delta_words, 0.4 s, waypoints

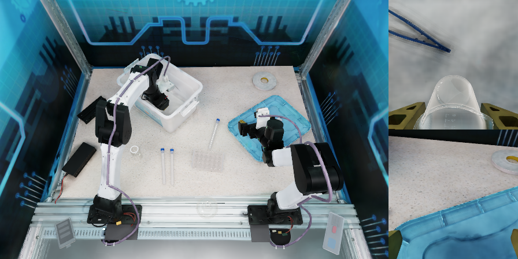R 255 866 550, -20 38 90, 97 -3 23, 93. L -162 878 645, 11 98 17, 76 3 -65, 45. Camera 953, 0 87 50, 100 0 0

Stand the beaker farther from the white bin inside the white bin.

R right 0 L right 2 down 31 away 1 tipnear 2 cw 1 tipright 1 close 17
